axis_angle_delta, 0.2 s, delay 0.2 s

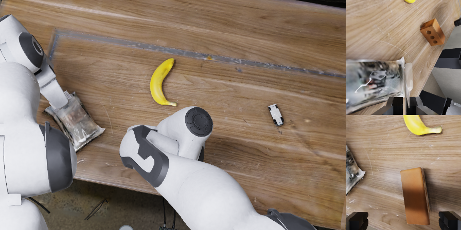R 433 90 118, 1 36 -93, 14 -92 -36, 78. L 492 374 127, -41 -50 -77, -52 -57 64, 3. Camera 155 -5 1285, 30 5 -95, 18 -98 0

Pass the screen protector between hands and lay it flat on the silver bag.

right position: 0.9 0.7 -2.5; rotation: -0.94 -0.04 0.35 18.5; gripper: 7.8
left position: 0.7 1.0 -0.6; rotation: 0.56 -0.04 -0.83 4.6; gripper: 0.0
